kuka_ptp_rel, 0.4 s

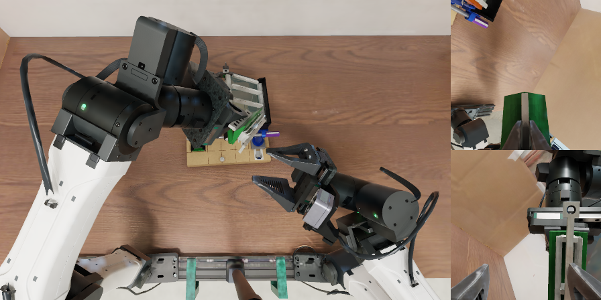R joints 23 44 25 44 -54 -28, 179 -37 363, 23 94 24, 60 -33 72, 55. L joints -31 86 107 -70 31 -77, 272 5 369, 25 -71 -65, 49 -49 72, 5. Camera 62 32 784, 33 -1 -94, 0 -100 0

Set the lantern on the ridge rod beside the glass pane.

R: PTP_REL {A1 7.03, A2 2.05, A3 -5.24, A4 7.38, A5 15.46, A6 5.54}
R: GRIP(92.4)
L: PTP_REL {A1 -4.18, A2 3.87, A3 5.69, A4 -2.22, A5 -14.37, A6 7.82}
L: GRIP(0.0)
